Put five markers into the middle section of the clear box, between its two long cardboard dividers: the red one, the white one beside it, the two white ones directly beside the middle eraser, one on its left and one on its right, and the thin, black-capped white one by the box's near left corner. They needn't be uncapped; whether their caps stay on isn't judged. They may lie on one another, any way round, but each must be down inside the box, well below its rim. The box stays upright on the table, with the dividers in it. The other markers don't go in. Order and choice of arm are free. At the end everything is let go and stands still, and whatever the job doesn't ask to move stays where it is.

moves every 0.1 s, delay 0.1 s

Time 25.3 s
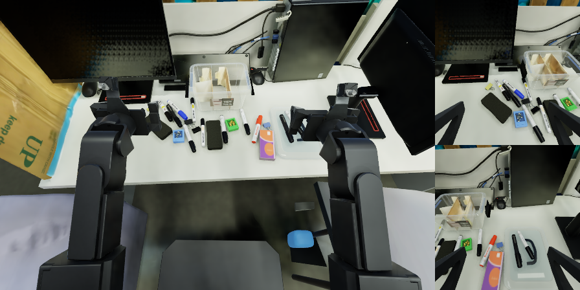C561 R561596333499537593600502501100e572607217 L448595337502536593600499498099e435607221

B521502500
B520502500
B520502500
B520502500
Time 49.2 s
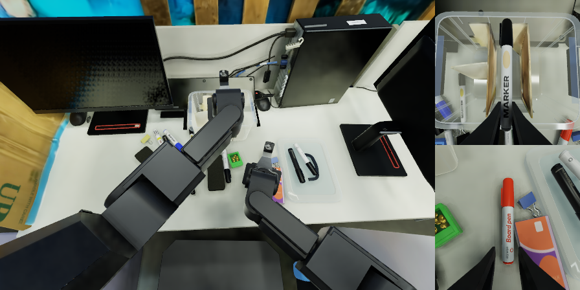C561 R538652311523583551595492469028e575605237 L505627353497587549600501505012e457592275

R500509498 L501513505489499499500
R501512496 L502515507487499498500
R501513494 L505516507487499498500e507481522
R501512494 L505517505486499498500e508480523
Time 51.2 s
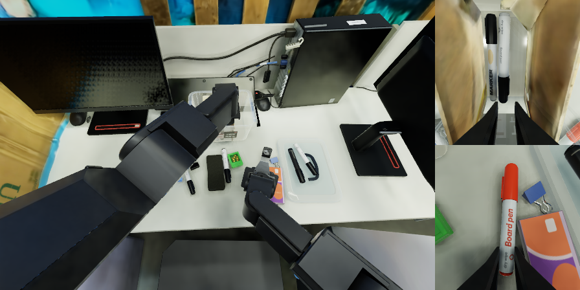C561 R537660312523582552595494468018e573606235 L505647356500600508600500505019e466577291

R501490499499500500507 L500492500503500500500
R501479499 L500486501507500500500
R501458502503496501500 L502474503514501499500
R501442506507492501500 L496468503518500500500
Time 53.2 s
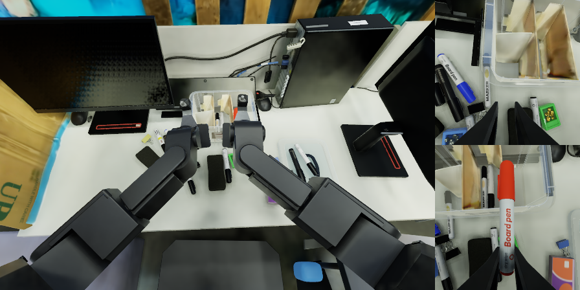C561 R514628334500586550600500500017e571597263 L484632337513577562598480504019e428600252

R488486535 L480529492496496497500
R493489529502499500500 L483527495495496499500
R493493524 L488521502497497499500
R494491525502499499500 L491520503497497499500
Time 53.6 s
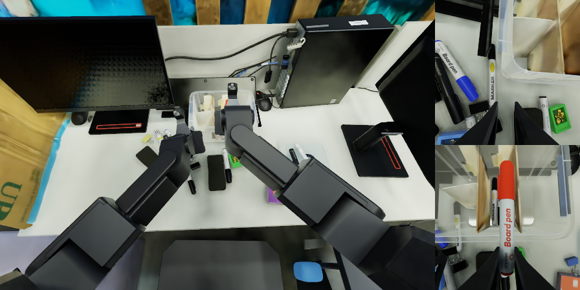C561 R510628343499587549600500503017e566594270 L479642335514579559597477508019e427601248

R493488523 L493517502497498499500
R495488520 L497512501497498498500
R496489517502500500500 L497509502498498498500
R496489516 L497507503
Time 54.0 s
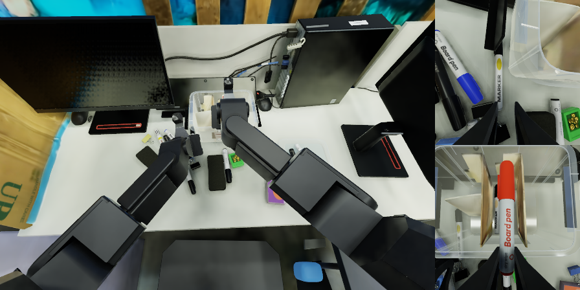C561 R508628347499587549600499504017e563592273 L478648336514581557596476510019e428601248

R496488517502499500500 L497507502498498499500
R496488516e499488515 L497507502
R497487517 L497506503
R499487515504499499500 L497504502
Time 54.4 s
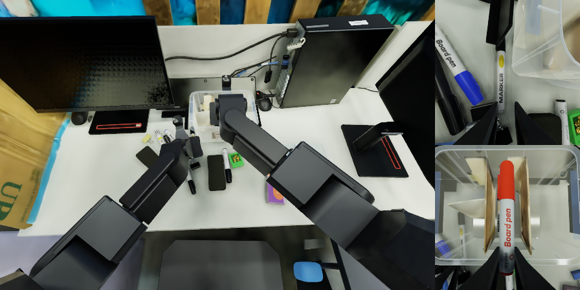C561 R506627351497588548600501504017e562590276 L478652335514582555596476512019e429602248

R499490510503499499500 L498500502
R498491506 L499498503
R498490506 L499497503
R497489507 L498497503
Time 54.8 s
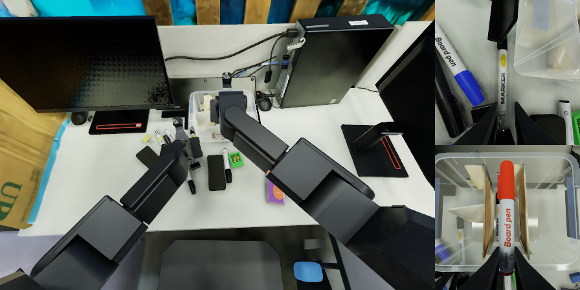C561 R507627352498587548600500504017e562589277 L478652335514582555596476512019e429602248

R497489507 L498497503
R498490506 L499497502
R499493503 L500497502
R499497501 L500497502
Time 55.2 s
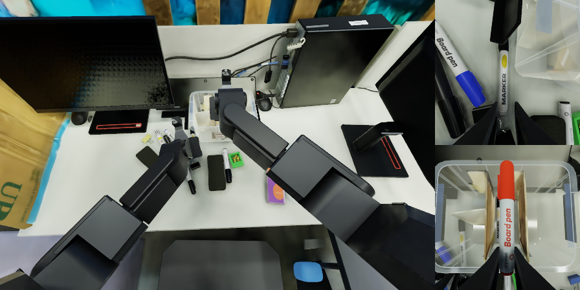C561 R506625353498587550600500505017e562589278 L477652336514582555596475513019e429602248

R499498500 L500498501
R499498500 L500497501
R499498500 L500498501
L500498501
L500498501
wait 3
R500504501496500500500 L502502503499500499500
R500509502492500500500 L503505506499501499500
R501515504489501499500 L501508508
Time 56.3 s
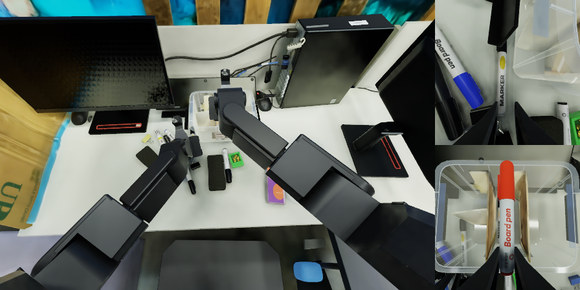C561 R505626353497588547600500506017e560587279 L478652337516582555596474512019e429602249

R504520505487501498500 L498510507
R505524504485502498500 L497511505
R507523505485503498500 L497511505
R507523504486503499500 L497510504
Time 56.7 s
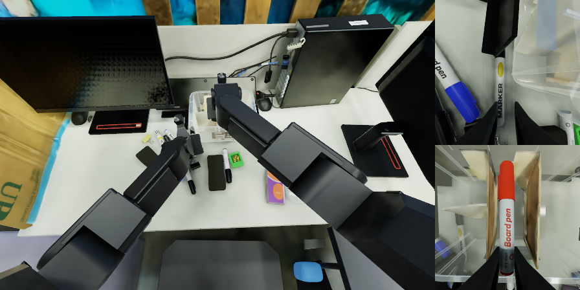C561 R504634354498595530600500507017e556584284 L478655340516582555596474511019e431601251

R507523503487502499500 L498510502
R507524501488502498500e490483515 L498509500
R507523500488503498500e488482515 L499509498
R509519502491501496500 L499509499
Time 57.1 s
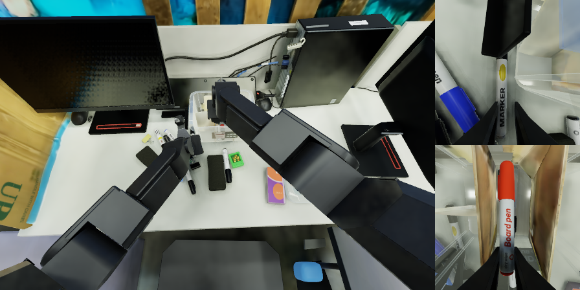C561 R504642355498599513600502506017e551578289 L478658341515582555596474512019e432601252

R506518500491501498500 L499509499
R505513498494502499500 L499506499
R507506499497503499500 L498503499
R505503499498502500514 L499501499499500500495
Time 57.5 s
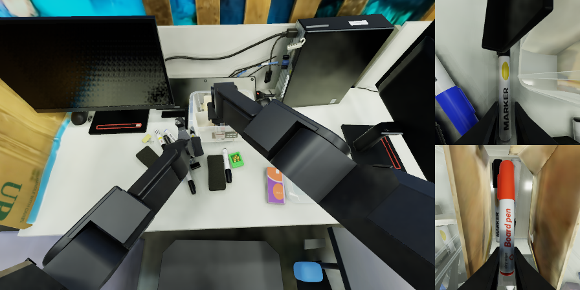C561 R505646355500600508600499507017e547574292 L478660341515582555596474512019e432601252

R505502499499501500509 L499500499500500500495
R504501499499502500504 L499500500500500500493
R503500500 L499501499500500500495
R503501499 L499500499499500500495
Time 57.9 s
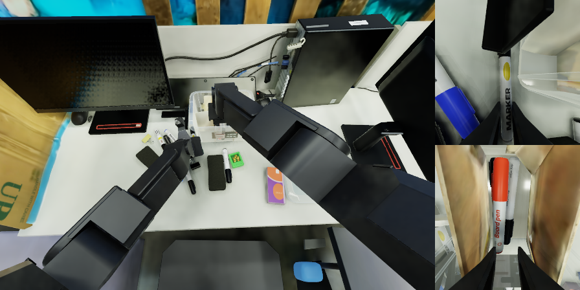C561 R505646355500600507600499506026e547574292 L478660341516582555596474512013e432601252

R502501499 L499501499499500500495
R502501499 L499500499500500500495
R502501499 L499500499500500500506
R502495500503500500500 L499491495
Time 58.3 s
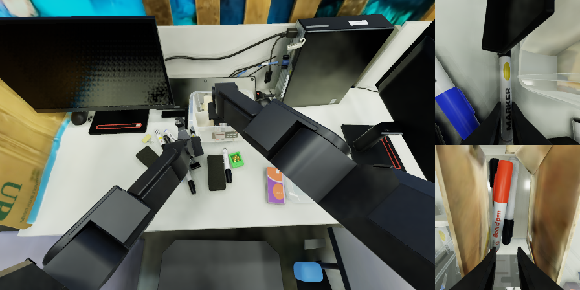C561 R505646355500600507600499505026e548575292 L478660341516582555596474512012e432601252

R502489500507500500500 L499482491
R499478502513499502500 L493477483
R501475500516498502500 L484481474
R501482498512498501500 L483491475
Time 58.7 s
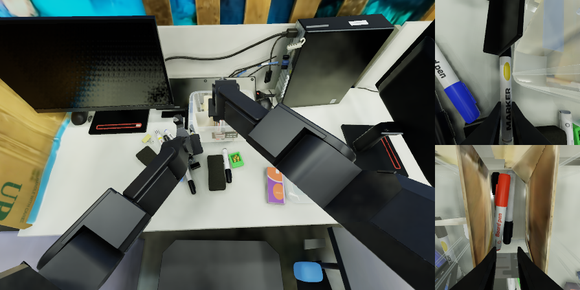C561 R506639357500598521600500503026e552578290 L476654336517582554595473512012e429601249

R498480496512498501500e519507493 L483490476501500502500
R497476495515498501500e520507492 L481485476
R499479494514496500500 L483486478501501501500
R503483483514497501500 L485477482499501506500
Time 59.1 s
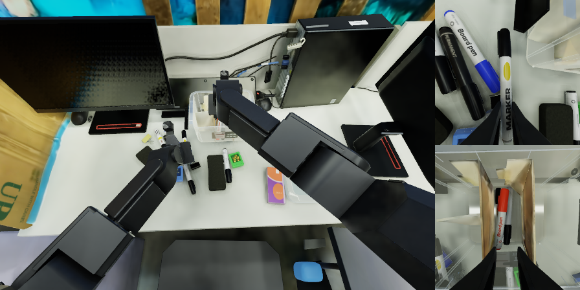C561 R506631357498593538600500503026e560582285 L469652328515583553596475513012e422601242

R505481474517499502500 L493459492500501510500
R507488462512498504500 L504452498503503508500e494494510
R508497457506497504500 L509455504503504506500e498494515
R511499460506498503500 L507461504502502506500
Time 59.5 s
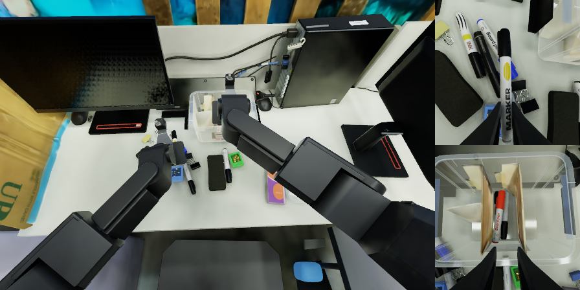C561 R509626347497585552600502502026e568589276 L465640325503586550598488514012e418599242

R507499471504498502500 L507472504503502504500
R506501469503498502500 L511475506502503504500
R509499467504499502500 L514475506500502506500
R512503458504499503500 L521469512501503506500
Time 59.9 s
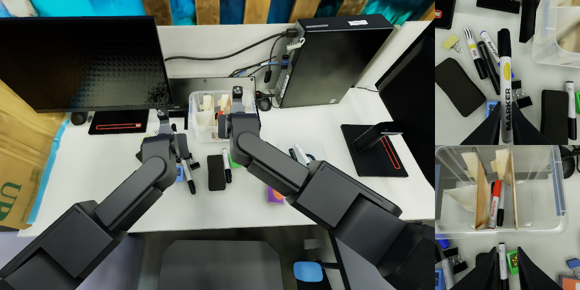C561 R513626337494581558600505502026e574594267 L467631326495587549599497514012e419598249

R509505467 L518475510502503503500
R505507468501497502500 L528486510501503500500
R505507468502496502500 L533495511500503500500
R508513459501496503500 L541494517500504500500
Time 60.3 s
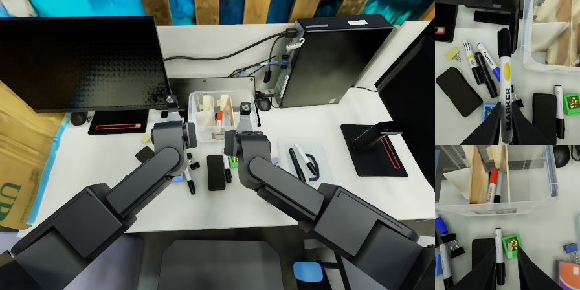C561 R516628326491578561600508503026e580597257 L476625330495587550599499511012e424596258

R506513468e511508467 L525495512
R498518476498495501500e505506475 L522497513
R493522485498494502500 L526500516499502501500
R493532482496493502500 L536498521e528491528
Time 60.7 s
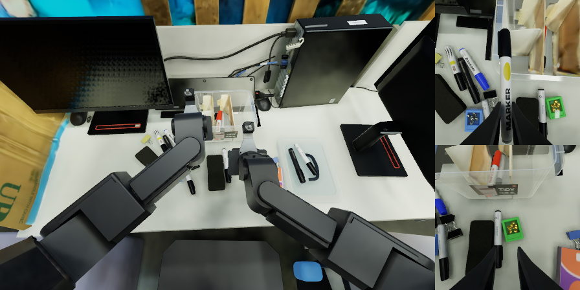C561 R514634317484578561599511511026e583600247 L485625335495587549599500510012e433596265

R499527484496496500500 L525496515e518491521
R499531487494496498500 L519498517500502501500
R493533493495493499500 L519501522
R492537493494493499500 L524498528499502500500
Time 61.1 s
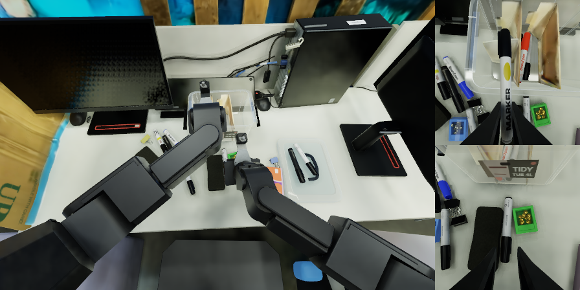C561 R511645313478580555597514520026e583601245 L494626343496587548600500508012e441593272

R496528494495496499500 L519495521
R496513496 L510497519
R495503496 L508500517
R494500497 L510498517
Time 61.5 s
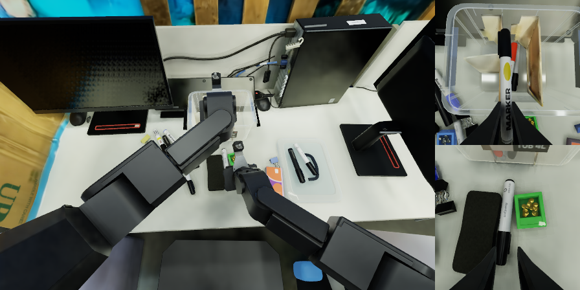C561 R511652312478583551597513522026e583601245 L500626350497588548600500506012e447590278

R494499498 L509496514500501500500
R495499498 L506497511e504489512
R495500497 L504497509e502490511
R496500497 L503495510
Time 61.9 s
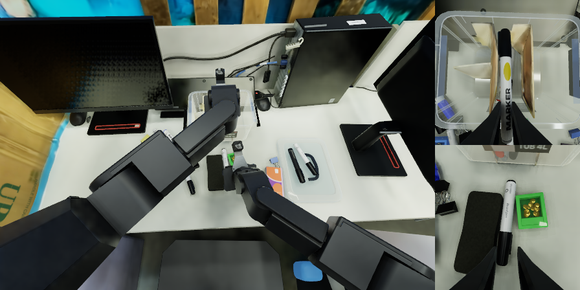C561 R511652312477583551597513522026e582601245 L503625355498588547600499506012e451588281

R497500499 L505497508
L507499506
L508496507
L506495505
